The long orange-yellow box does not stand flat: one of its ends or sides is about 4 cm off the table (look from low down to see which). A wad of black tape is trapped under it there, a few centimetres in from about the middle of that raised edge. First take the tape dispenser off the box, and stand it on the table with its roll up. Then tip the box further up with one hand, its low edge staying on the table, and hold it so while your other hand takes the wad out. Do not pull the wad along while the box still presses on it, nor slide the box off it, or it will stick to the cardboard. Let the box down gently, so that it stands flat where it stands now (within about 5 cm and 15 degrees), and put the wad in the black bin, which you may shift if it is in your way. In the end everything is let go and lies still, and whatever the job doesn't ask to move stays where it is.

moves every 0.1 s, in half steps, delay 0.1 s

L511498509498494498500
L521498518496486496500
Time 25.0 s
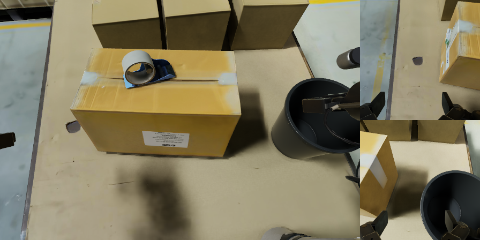C566 R584618317496588548599496515089e593571165 L399617291494588547599500513089e440569146

L543494534493474493500
L562490550491464491500
L573488563487456489500
L576488567485452487500
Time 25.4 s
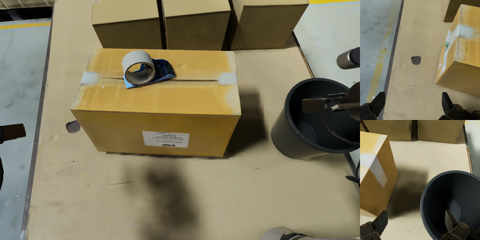C566 R584618317496588548599496515089e593571165 L405617295491589544597498524089e441566149

L554492553487462489500
L551490555487462489500
L555490555487458487500
L546488544489466489500
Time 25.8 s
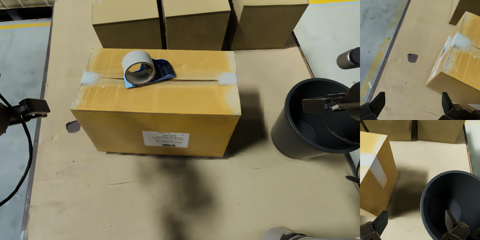C566 R584618317496588548599496515089e593571165 L414616302487592537590496543089e444558159

L554488549489464489500
L562488554487460487500
L550488545489466489500
L558488551489464489500
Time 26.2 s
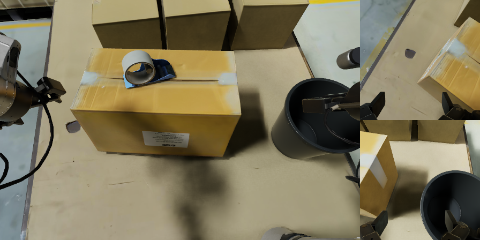C566 R584618317496588548599496515089e593571165 L422615309485594530581494558089e446553169

L563488556487458487500
L552488547489466489500
L560488551489464489500
L563486556489460487500
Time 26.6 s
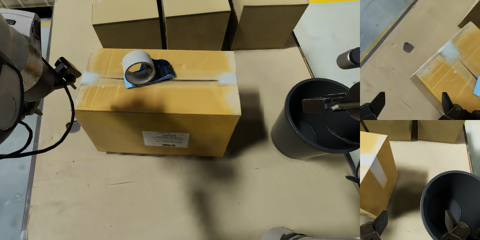C566 R584618317496588548599496515089e593571165 L430614315485596523570494571089e447549180

L552488547491466489500
L560486551489464489500
L563486556487460487500
L552486547489466489500
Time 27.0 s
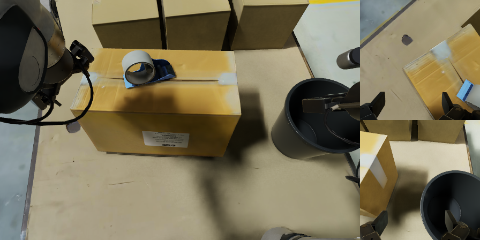C566 R584618317496588548599496515089e593571165 L439614321486598516556494583089e446546190

L556486553489464489500
L559486557489460491500
L546486548490466495500
L551484555489464493500
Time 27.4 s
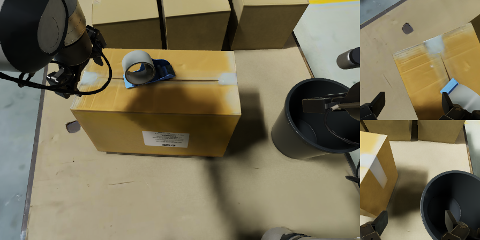C566 R584618317496588548599496515089e593571165 L448613327490599509540496592089e443543202

L557482559489460491500
L546484550491468493500
L553484557489466491500
L557484561487460491500
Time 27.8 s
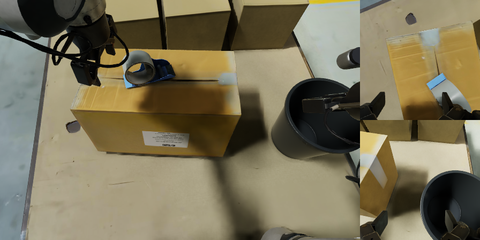C566 R584618317496588548599496515089e593571165 L456612334492600503524499597089e437543214

L548484552491468491500
L555484559489466489500
L563484562489460489500
L554486551491468491500
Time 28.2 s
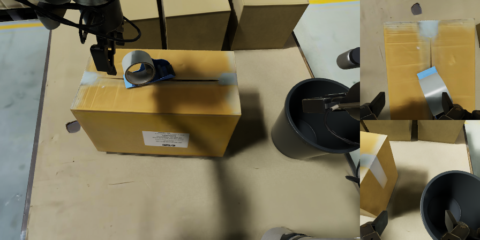C566 R584618317496588548599496515089e593571165 L463611340497600497507503600089e428545228

L563488556489466489500
L563488556489462489500
L554486549491468493500
L548500546491470493500
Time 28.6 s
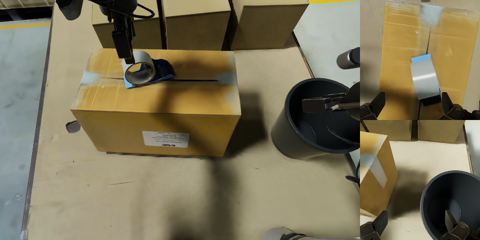C566 R584618317496588548599496515089e593571165 L472610347503600492490508599089e423550242

L540510542492474495500
L533516535492476497500
L527516531494478499500
L516516522498484502500
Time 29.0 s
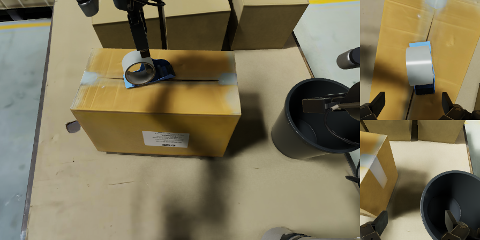C566 R584618317496588548599496515089e593571165 L478612352509599488478513597089e423556252

L507514513500490504500
L497512508502494504500
L495510506504496504500
L493514505504498504500
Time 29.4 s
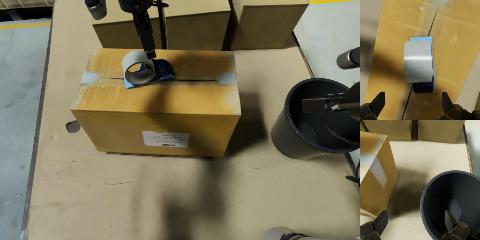C566 R584618317496588548599496515089e593571165 L480615353510598486474516595089e423558255

L496518504504498504500
L496518504506498505500
L495512506506498505500
L495506506506498505500
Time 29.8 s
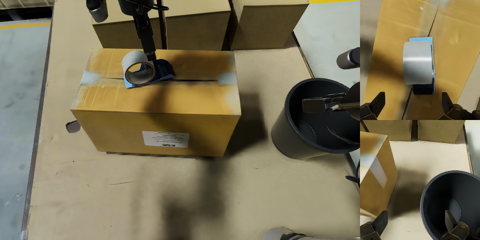C566 R584618317496588548599496515089e593571165 L481617352510598485474517595089e423558255

L493502505506496505500
L493502505506496505500
L493502505506496505500
L494500503506498505500
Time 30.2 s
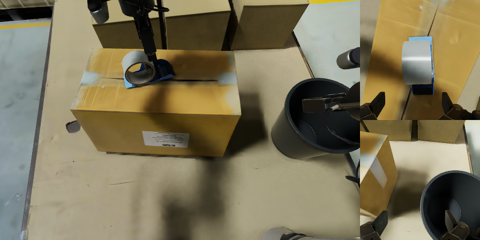C566 R584618317496588548599496515089e593571165 L481618353510598486474516595089e423558255

L494498501504498504500
L494496497
L496496498
hold
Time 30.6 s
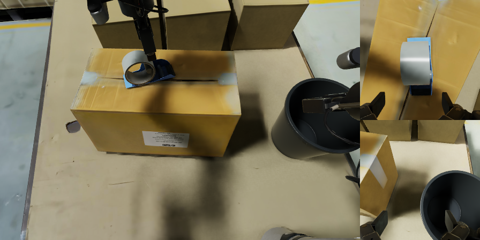C566 R584618317496588548599496515089e593571165 L480618353509599487473515595089e423557254

hold
hold
hold
hold
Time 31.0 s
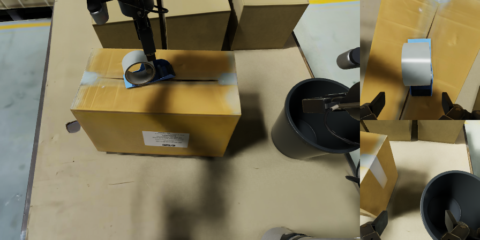C566 R584618317496588548599496515089e593571165 L480617353508599488472514595089e423557253

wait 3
L498516504
L495532508
L493548505
L496556500
L498544498
L499538494
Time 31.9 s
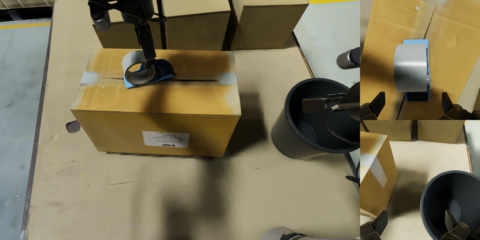C566 R584618317496588548599496515089e593571165 L479624354508599488471513595089e423557254

L499532494
L497528494
L495522493
L495518492
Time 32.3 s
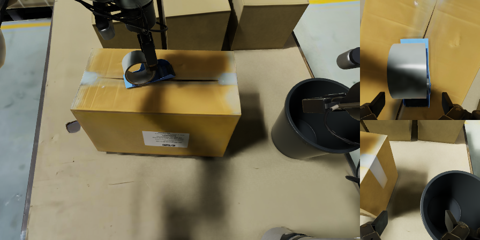C566 R584618317496588548599496515089e593571165 L480629354508599488472514595089e423557254

L495516492
L495516492
L495516492
L495514492
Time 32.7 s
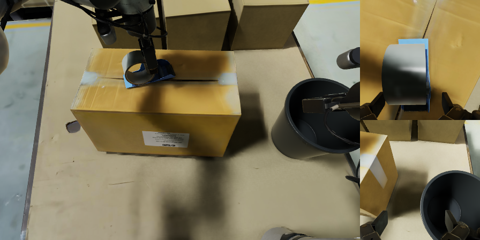C566 R584618317496588548599496515089e593571165 L479632353508599488471514595089e422557254

L495508492
L497502492
L497496492500502498460
L497494492500502498460
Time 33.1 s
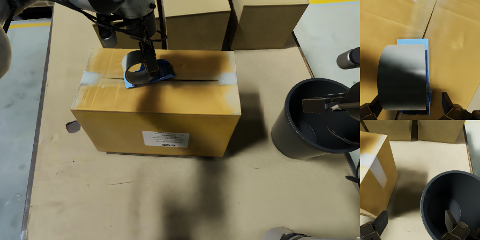C566 R584618317496588548599496515089e593571165 L479634353508599488471514595088e422557254

L497494492500502498460
L497494492500502498460
L497494494500502498460
L497500494500502498460
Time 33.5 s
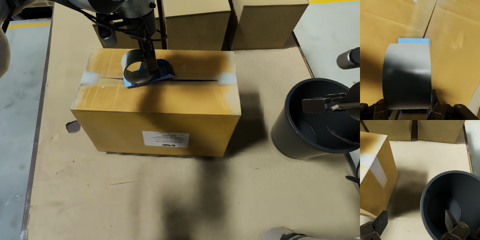C566 R584618317496588548599496515089e593571165 L479634353507599489471513595058e422557253

L499500494498502496460
L501498494498502498460
L500498496
L502498496
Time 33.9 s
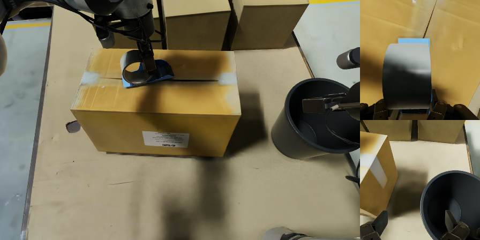C566 R584618317496588548599496515089e593571165 L479634353508599489472513595058e422556252

L502498496
L502498496
L502498498
L504498498
L504498498
L502498498
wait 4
L502478498
L502456500
L481430492502496500490
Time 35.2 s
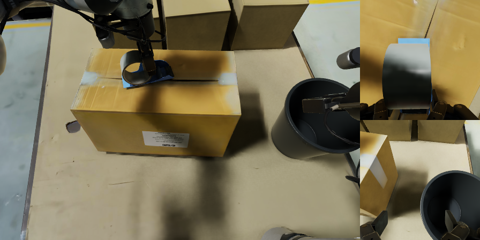C566 R584618317496588548599496515089e593571165 L479633352508599487473514595058e422556252

L457410490504492500490
L429426482506488503490
L410448474506486503490
L398474469508484505490
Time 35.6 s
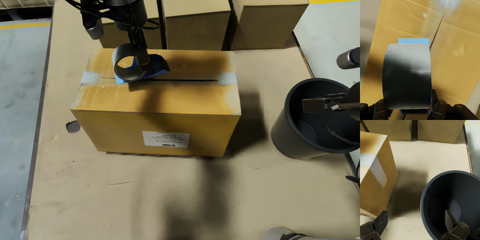C566 R584618317496588548599496515089e593571165 L474623349510599487469515594058e422553247

L418494473506488505490
L416502473508488505490
L416504475510488505490
L406502474512486505490
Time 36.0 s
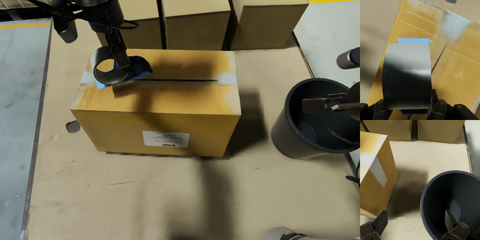C566 R584618317496588548599496515089e593571165 L463620344511599487463516591058e422548238

L421500483512488505490
L417496481512488505490
L416496478514486505490
L408496476514486505490
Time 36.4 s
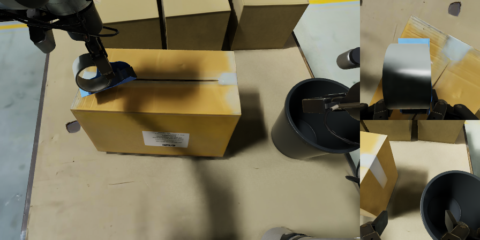C566 R584618317496588548599496515089e593571165 L452621339511599488457516589058e425545230

L423496481514488505490
L421494481512488505490
L418494479512488505490
L408494476512486505490
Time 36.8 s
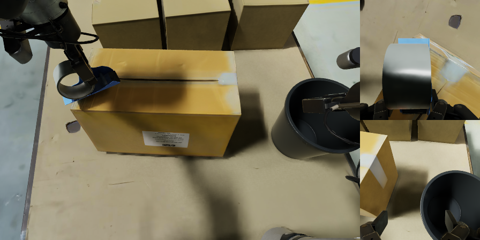C566 R584618317496588548599496515089e593571165 L441621334511599489450514586058e428543223

L425494483512490505490
L423494483514490505490
L421494481514488505490
L410494476514486505490
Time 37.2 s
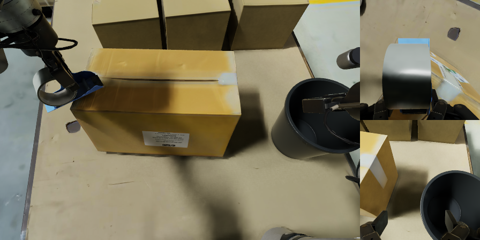C566 R584618317496588548599496515089e593571165 L430621330510599491445513582058e430542217

L425494483512490505490
L423494481512490505490
L421494481512490505490
L412494478512488505490
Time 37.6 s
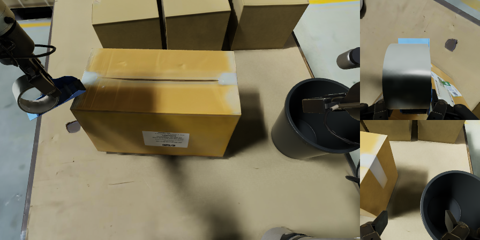C566 R584618317496588548599496515089e593571165 L420621325510599493439512578058e433542213

L427494486512490503490
L423496483512490505490
L421500481512488505490
L412504478512486505490
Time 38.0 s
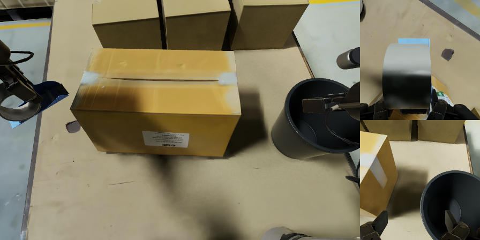C566 R584618317496588548599496515089e593571165 L409621321510599495434510574058e434542209

L427502484510490505490
L429516486512488505490
L431530486512486505490
L425544483511484507490
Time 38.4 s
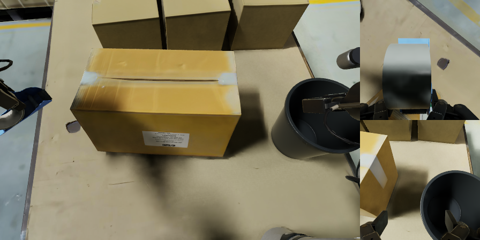C566 R584618317496588548599496515089e593571165 L399623317510599497428509569058e435542208

L441534489509488507490
L452548494509488507490
L462560499509488507490
L464574499509484507490
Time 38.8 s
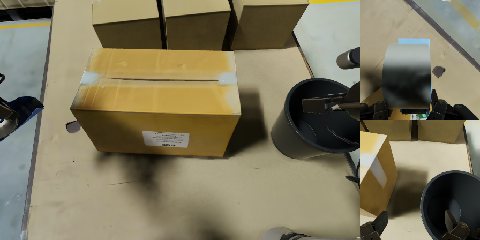C566 R584618317496588548599496515089e593571165 L391630313509600499423508564058e435542207

L472558502510486505490
L477564506510486505490
L483570513509486507490
L487582515507484507490
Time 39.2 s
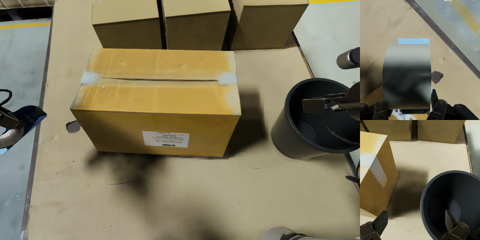C566 R584618317496588548599496515089e593571165 L388641311508600501419506559058e435542207

L491566515506488505490
L494572520506488505490
L494576524508486505490
L496586524508486505490
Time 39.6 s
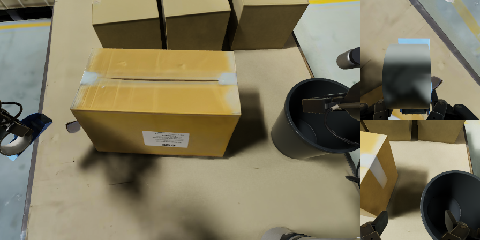C566 R584618317496588548599496515089e593571165 L387652311507600503416505554058e433542209

L496568522506488505490
L496572522506488505490
L494576524508488505490
L494588524507486507490
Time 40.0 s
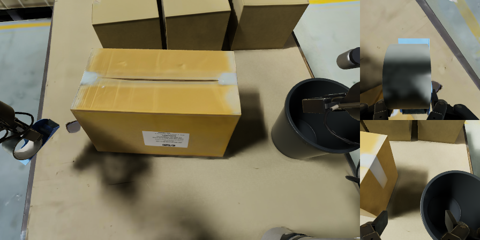C566 R584618317496588548599496515089e593571165 L387664311507600504413504548058e429542213

L494570520506490505490
L494574520504492504490
L492578521505492507490
L490584523505492507490
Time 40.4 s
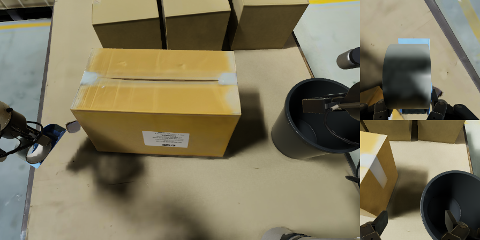C566 R584618317496588548599496515089e593571165 L388675311507600506410504543058e424542218

L492588521503496506490
L494582522503500506490
L494570524504500504490
L496558524504502504490
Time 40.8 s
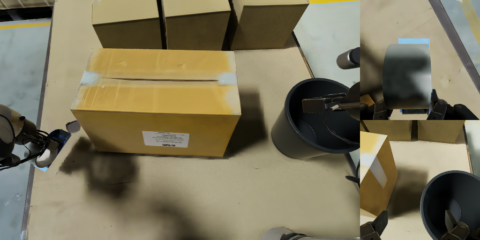C566 R584618317496588548599496515089e593571165 L387687310505600506409503540058e417544225

L494542524504502504490
L492534523506502505490
L490526523506500505490
L490524523506500505490
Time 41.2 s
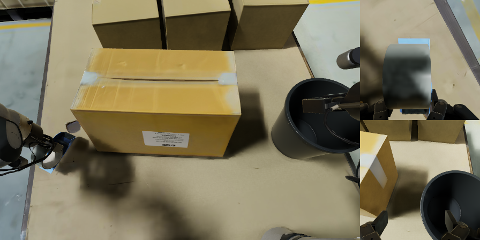C566 R584618317496588548599496515089e593571165 L388694311506600506409503540058e411546230

L490522521504502504490
L492522521504502504490
L494522524506502505490
L494518526506502505490
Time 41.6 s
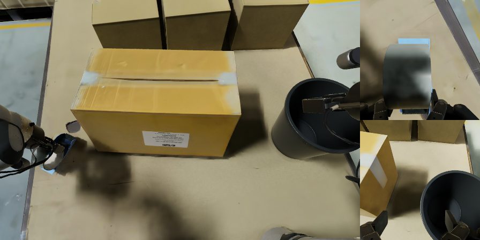C566 R584618317496588548599496515089e593571165 L387697310506600506408503540058e409547231

L496514524506502505490
L496508524504502504490
L496504524503502506490
L496502526505502507490
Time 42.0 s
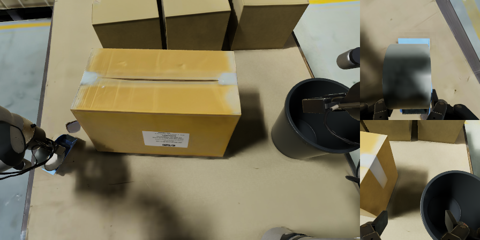C566 R584618317496588548599496515089e593571165 L387699310506600506408503540058e407548233

L496500526506502505490
L500502522
L501502514
L499502508
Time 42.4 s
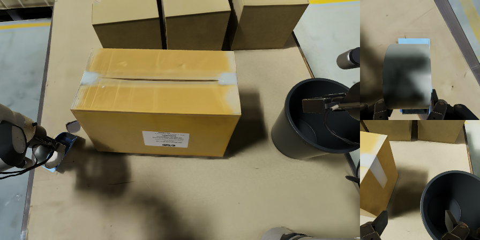C566 R584618317496588548599496515089e593571165 L387699313504600508409501541058e407548233

hold
hold
hold
hold
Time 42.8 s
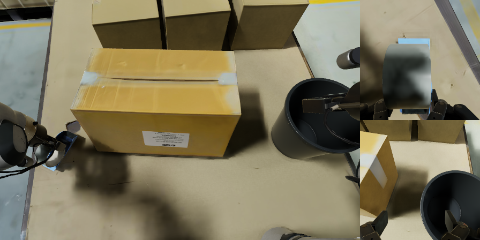C566 R584618317496588548599496515089e593571165 L387699314504600508409500541058e406549234

hold
L500512498
L500526498
R484500497494502501500 L500538498
R470502493488502503500 L502544498
R441504487476504504500 L504542498
R417502485465506505500 L504534500
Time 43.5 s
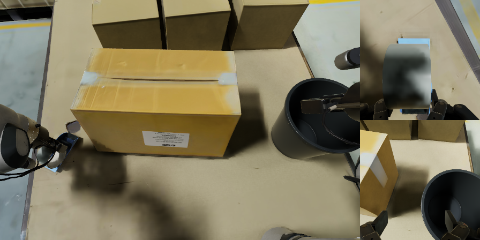C566 R583619316496589546599497515089e593570166 L386704313504600508409500541058e404550237

R401498485459508506500 L502522502
R393496487455508508500 L500510504
R416496495463508507500 L500504504
R416496495463508505500 L500504504500500500532
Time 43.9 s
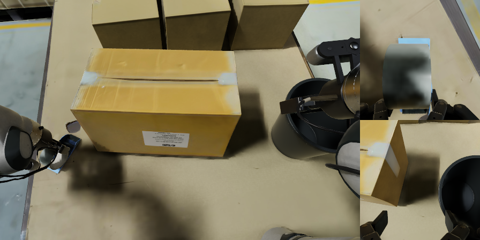C566 R570620313494595531599502513089e593563172 L387707313504600508409500541058e402552239

R415500490461510505500 L500504502500500500532
R419498487466508503500 L500504502500500500532
R413502484466508501500 L500504500500500500523
R409504482466510499500 L502504498498500500513
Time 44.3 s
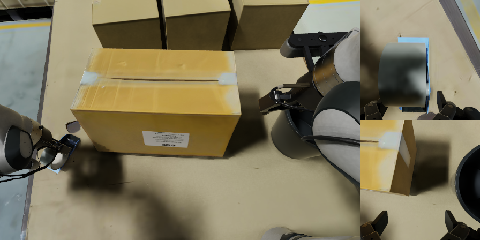C566 R559622311493599516599505509089e592555182 L387707314504600508409500541081e402552239

R413506480468510497500 L502504498
R410512478472510494500 L502488498
R408516474475510492500 L500470498
R412518472477510490500 L500460496
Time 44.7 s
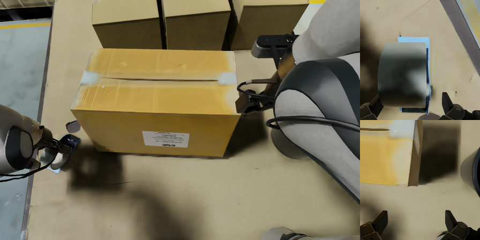C566 R547624308496600503600504505089e589550191 L387707314504600508409500541089e402552240

R414522468481510486500 L503432494
R415528464483512482500 L505408488
R421528465487512483500 L503396486
R423534463492510479500 L510388477500504496500
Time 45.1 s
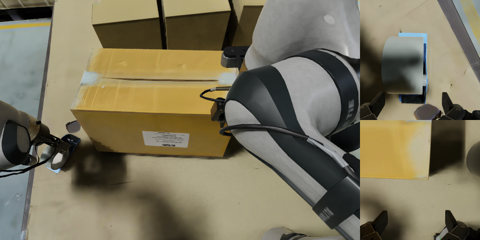C566 R536629304503600496600497501089e586546198 L387701316503600509408500540089e406550236

R427536461494510477500 L521388470503504494500
R431538462498510476500 L527394464503506492500
R435544464502508472500 L546416452507508487500
R439548468507508468500 L561436445512510483500
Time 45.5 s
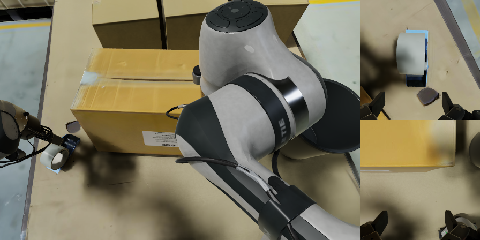C566 R525636297513599493599487498089e582545203 L388686316507599511408502540089e415545227

R444546475511506471500 L565454444512510481500
R441552481514504473500 L578470441514510479500
R439558485518504476500 L585478441518510478500
R445554487520504480500 L581484445518510478500
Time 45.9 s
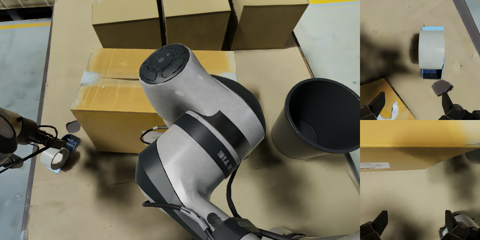C566 R518645292528596497596472495089e577544208 L397681312517597517410508542089e424542219

R445560491524502482500 L583494443520510476460
R442566493527502486500 L585498445522508474460
R448560497525500490500 L576500453522508478460
R450568500529500494500 L576508455524504478460
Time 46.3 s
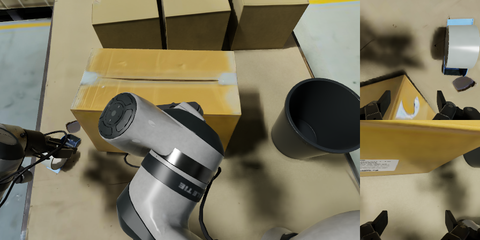C566 R510654289536593508593464491089e573543214 L408682306529592525412516545070e428542213

R451574504532498497500 L578514457526502476460
R463564505528498498500 L567512464522502480460
R463572505532496501500 L563522465524500480460
R463576511536496505500 L563530471526496480465
